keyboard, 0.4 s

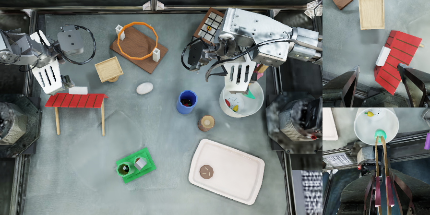R 230 583 206, 46 88 -9, 20 0 98, 18. L -248 663 238, 24 97 10, 39 0 -92, 64. Camera 845, 2 98 21, 100 -2 0

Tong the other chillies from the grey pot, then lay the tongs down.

R> d2 r14 s2 x18
